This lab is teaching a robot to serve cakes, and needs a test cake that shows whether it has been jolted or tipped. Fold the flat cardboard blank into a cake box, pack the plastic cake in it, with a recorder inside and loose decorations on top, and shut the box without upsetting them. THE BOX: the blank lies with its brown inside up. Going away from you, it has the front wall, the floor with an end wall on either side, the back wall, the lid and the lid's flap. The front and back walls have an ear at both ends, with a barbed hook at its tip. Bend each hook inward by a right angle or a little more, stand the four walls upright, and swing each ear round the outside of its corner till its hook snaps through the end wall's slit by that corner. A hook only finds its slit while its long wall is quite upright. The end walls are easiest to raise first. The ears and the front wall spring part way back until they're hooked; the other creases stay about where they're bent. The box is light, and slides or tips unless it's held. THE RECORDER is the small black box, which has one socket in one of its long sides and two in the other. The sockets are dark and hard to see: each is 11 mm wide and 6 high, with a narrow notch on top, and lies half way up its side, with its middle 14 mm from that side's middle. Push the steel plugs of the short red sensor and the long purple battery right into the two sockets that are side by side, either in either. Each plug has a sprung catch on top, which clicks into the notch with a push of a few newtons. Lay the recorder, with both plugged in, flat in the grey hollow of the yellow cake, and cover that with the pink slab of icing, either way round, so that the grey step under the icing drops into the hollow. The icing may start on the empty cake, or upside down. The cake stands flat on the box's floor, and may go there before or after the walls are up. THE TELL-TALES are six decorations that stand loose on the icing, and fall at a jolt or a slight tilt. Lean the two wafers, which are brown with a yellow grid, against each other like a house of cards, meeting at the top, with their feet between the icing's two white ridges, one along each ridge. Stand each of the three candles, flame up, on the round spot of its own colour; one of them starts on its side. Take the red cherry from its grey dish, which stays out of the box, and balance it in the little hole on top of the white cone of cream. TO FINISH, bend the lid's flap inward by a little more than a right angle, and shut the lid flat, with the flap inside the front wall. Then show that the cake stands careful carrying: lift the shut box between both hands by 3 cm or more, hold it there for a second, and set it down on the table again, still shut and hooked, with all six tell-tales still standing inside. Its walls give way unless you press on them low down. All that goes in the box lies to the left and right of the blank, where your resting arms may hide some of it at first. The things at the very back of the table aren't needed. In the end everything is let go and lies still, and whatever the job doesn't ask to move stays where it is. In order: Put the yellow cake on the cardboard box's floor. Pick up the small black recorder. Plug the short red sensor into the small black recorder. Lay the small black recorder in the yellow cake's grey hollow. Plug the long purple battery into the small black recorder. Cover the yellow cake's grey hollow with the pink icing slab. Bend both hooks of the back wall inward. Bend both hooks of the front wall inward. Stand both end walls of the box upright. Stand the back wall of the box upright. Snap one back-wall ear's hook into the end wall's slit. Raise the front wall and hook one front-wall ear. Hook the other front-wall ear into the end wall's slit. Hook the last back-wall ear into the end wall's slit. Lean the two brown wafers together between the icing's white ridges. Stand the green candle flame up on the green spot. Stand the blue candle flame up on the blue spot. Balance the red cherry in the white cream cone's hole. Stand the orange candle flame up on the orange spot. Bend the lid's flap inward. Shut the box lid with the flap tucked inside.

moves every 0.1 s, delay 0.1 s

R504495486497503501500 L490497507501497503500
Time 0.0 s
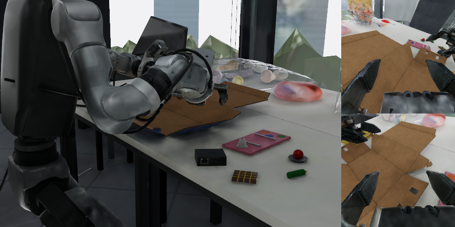C516 R519556492516544589597508478086e478548425 L509562533587521455459478411086e425553536

R508490473494506502500 L480495514502495506500
R506490475494505502500 L482494513502496505500
R507487474494505501500 L480490514501495505500
R508486469493506502500 L476490517501494506500
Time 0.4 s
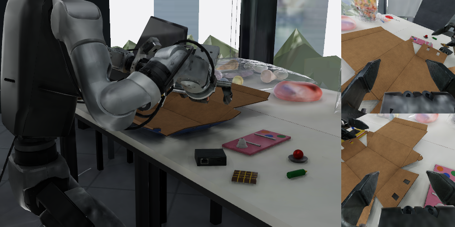C516 R521553486520549585596509472086e479546422 L503562537587528459464478409086e420553537

R511484462492507502500 L470490521502492508500
R507489474495505502500 L480491513501495505500
R508488474495506502500 L479491515501494505500
R509487468493507502500 L475491519501493506500
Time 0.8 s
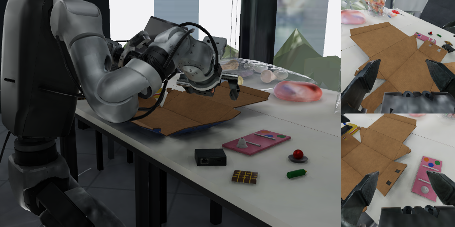C516 R524549476524556579594508466086e479540418 L495559543587536467473478406086e414550540

R512485460491508503500 L468490523502492508500
R509489472494506502500 L478492516501494506500
R509488473495507502500 L477492516501494506500
R510487468494507502500 L473492519501493507500
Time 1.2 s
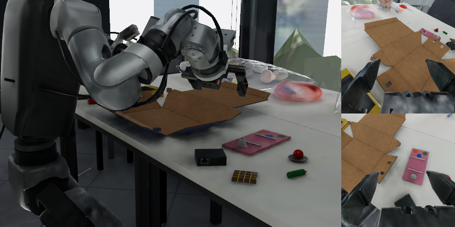C516 R526545466528564572591507458086e480534414 L486557550586544474482479404086e409547542

R513484460492509502500 L467491524502492509500
R510488473495507501500 L478492515501494505500
R511486472495507501500 L477492516501494506500
R511485467493507501500 L473492519502493507500
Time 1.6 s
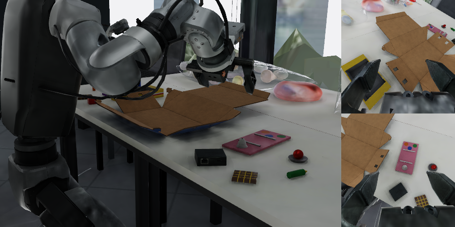C516 R529541457531570565588506452086e479527411 L477555556584552482492480402086e404543544

R514483459491509501500 L466491524502492509500
R511486473495507500500 L477493516501494505500
R511486476496506499500 L477492517501493505500
R510487475495506500500 L472491521502492507500
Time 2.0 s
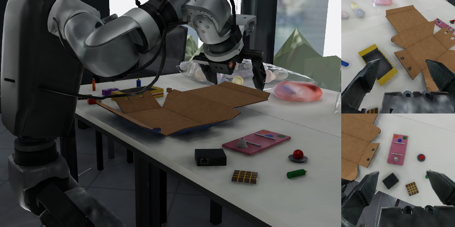C516 R532537447533576557584504445086e479520409 L467552562580559490500483401086e399538545

R511486470494507500500 L466490525503491509500
R509488480496505499500 L465489527503490509500
R506492490498503498500 L465488528503490508500
R504494496 L465487530503489508500
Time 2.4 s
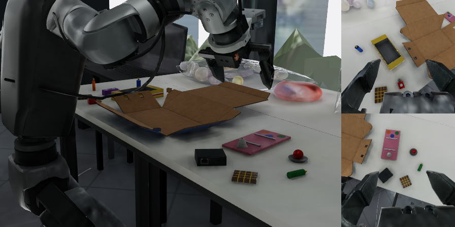C516 R534535440535579550581502441086e479516409 L456550569574568497510486402086e393532546

R503495497 L466487529503489508500
R503496497 L469487527504490507500
R503496497 L473488523504492506500
R503496497 L478489520504493504500e491482497
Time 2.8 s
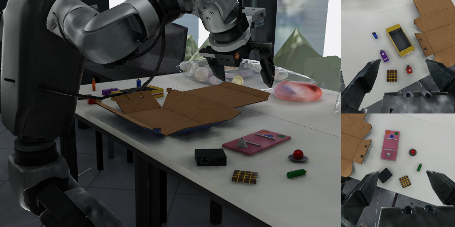C516 R534534440535579550581502441086e479516409 L444547577566575506521489403086e389524545

R503496497 L486491515503495503500
R503497497 L489492511502496501500
R503497497 L491492510502497501500
R502497498 L489493510502496502500
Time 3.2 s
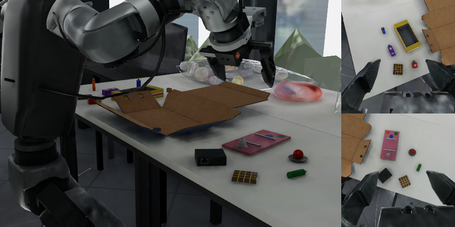C516 R535534440535579550581501441086e479516409 L439545581562578511525493404086e387520544

R502497498 L490494511502496502500
R501498498 L490494510502496502500
R501498499 L490494510503497502500
R501498499 L490494510503497502500
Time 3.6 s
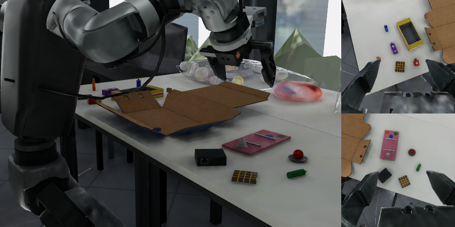C516 R535534439536579550580501441086e479516409 L436545582560579512528494404086e386518544

R502498498 L492494509502497502500
R502498498 L494495507502497501500
R501498499 L496496506
R501498499 L496497505
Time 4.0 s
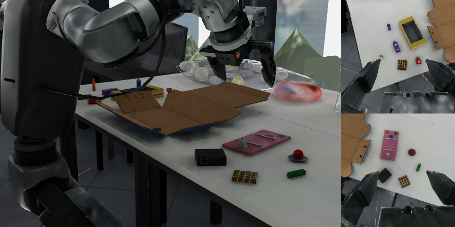C516 R535534439536579550580501440086e479516409 L435544584558580514529496404086e386517544

R501498499 L496497505
R501498498 L497497504
R502498498 L497497504
R502498498 L497497504
R501498499 L496497505
R501498499 L496498505
R501498499 L497498504
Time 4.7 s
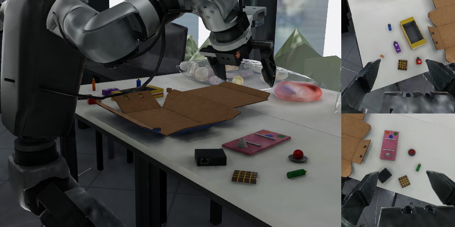C516 R535534439536579550580501440086e479516409 L434544584558580515530496405086e386517544

R502498498 L498498503
R502498498 L498498503
R502498499 L499498502
R501498499 L499498502
R501498499 L499499502
R501498499 L498499502
R501498499 L498499502
R502498498 L499499502
R501499499 L499499502
R501499499 L499499502
hold
R501499499 L499499501
R501499499
R501499499
L499499502
L510508499501496500500
L521518496501492499500
L520519492499494499500
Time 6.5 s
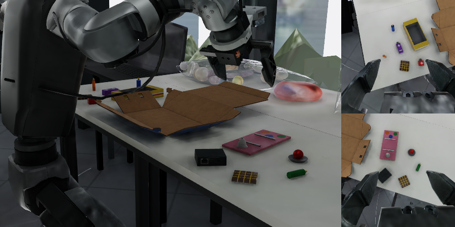C516 R535534439536579550580501440086e479516409 L436544586559579520534498406086e387519544

L520524490498493501500
L522527490499492501500
L527528488499491500500
L526532488498491502500
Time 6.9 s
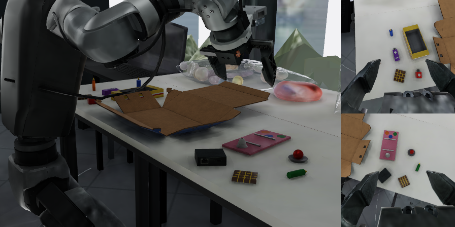C516 R535533439536579550580501440086e479516409 L445551584559576527544498410086e393528547

L528531486498492501500
L529530485498493500500
L530529485498493500500
L528526487499493500500
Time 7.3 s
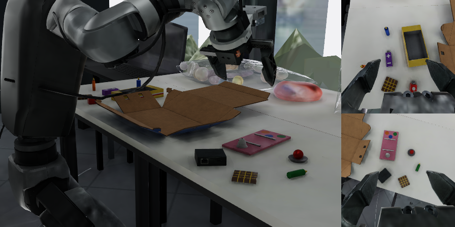C516 R535533439536579550580501440086e479516409 L455561581556576534554497416086e400537546

L525523488500494500500
L519518491500496501500e507509495
L517513493501497500500e500502499
L516510493500498499500
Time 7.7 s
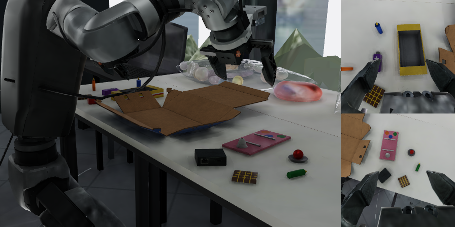C516 R535533439536579550580501440086e479516409 L462569578552576538561498421086e408545544

L516509492499498498500
L513507493
L511505495500499499500e499498501
L510505496e498496502
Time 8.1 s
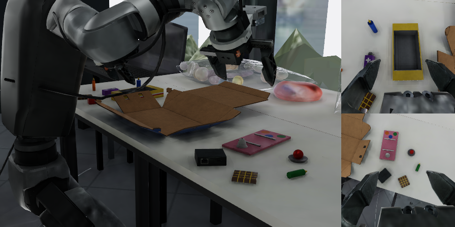C516 R535533439536579550580501440086e479516409 L466572577551576540564497423086e408546543

L510505495500499499500
L511506493
L509503494500500498500
L507501497
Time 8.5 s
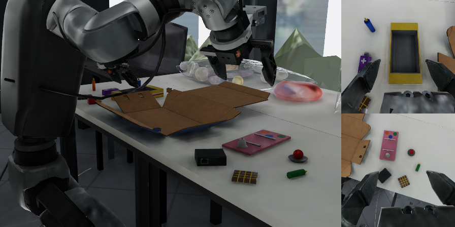C516 R535533439536579550580501440086e479516409 L468574576551576541566497425086e408546543

L505499498
L504498497
L504498497
L504498496
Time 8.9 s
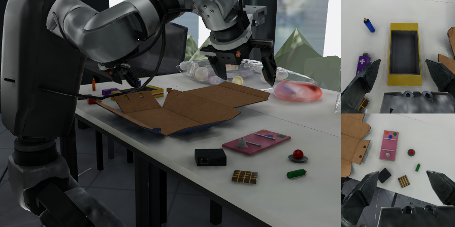C516 R535533439536579550580501440086e479516409 L469575576550575542567497425086e408546543

L504498496
L504498496
L504498496
L504498497
L504498497
L504499496
L504498496
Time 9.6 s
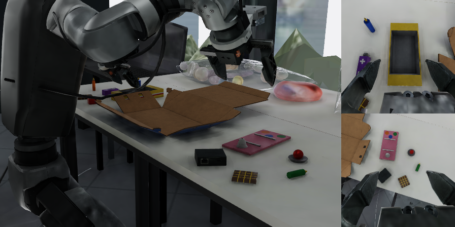C516 R535533439536579550580501440086e479516409 L469575576550575542567497425086e408546543

L504498497
L504498496
L504499496
L504498496
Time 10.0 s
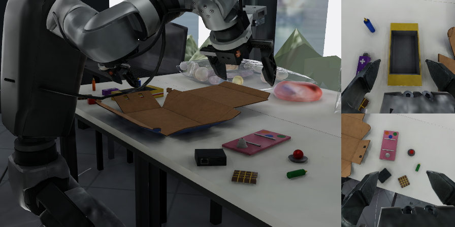C516 R535533439536579550580501440086e479516409 L469575576550575542567497425086e408546543

L504498496
L504499496
L504498496
L504498496
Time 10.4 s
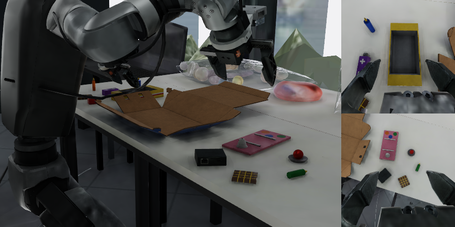C516 R535533439536579550580501440086e479516409 L469575576550575542567497425086e408546543

L504498496
L504499496
L504499497
L503499497
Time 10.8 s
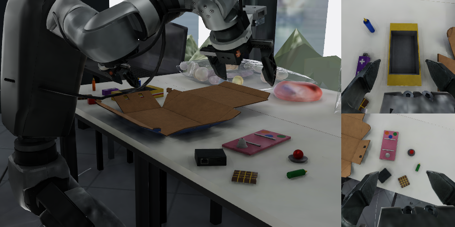C516 R535533439536579550580501440086e479516409 L469575576551575542566497425086e409546543

L503499498
L503498498
L503499498
L503498498
L503499498
L503499498
L507505502
L510510506
L511512509
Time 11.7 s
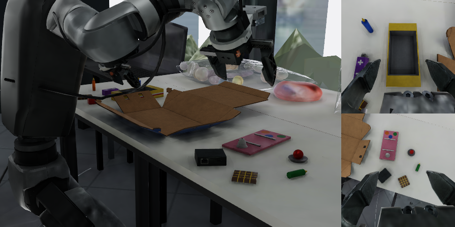C516 R535533439536579550580501440086e479516409 L470576577551575541566497425086e409546543

L510510507
L508509506
L507507504
L507506504
